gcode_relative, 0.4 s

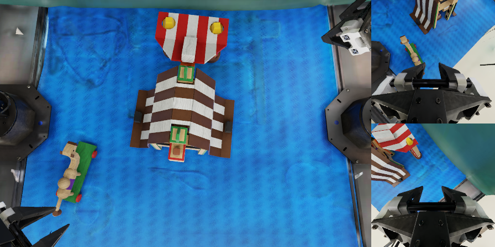R 151 -286 233, 28 34 -90, 76 -65 -1, 57. L -226 266 140, 39 -49 -78, -69 -72 10, 37. Camera -138 9 678, 20 0 -98, 1 -100 0

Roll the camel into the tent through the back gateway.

T1 G91 G1 X0.0 Y-0.1 Z0.3 A0.0 B0.0 C0.0 S58.4
T2 G91 G1 X-4.8 Y34.5 Z-25.0 A-6.4 B-9.4 C5.4 S37.4
